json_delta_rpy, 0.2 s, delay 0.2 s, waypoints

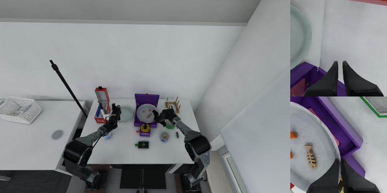R 378 -97 121, 30 28 -91, -67 -62 -41, 2. L 454 198 184, 93 -3 -36, 36 22 91, 7. Camera -96 -5 934, 66 -1 -75, 1 -100 2

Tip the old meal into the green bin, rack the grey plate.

{"right": {"position": {"x": -0.2, "y": -1.9, "z": -2.3}, "rotation": {"roll": 0.0, "pitch": 0.5, "yaw": -0.9}, "grip": 0.00}, "left": {"position": {"x": -0.5, "y": 0.0, "z": -0.9}, "rotation": {"roll": -0.3, "pitch": -0.2, "yaw": 0.2}}}
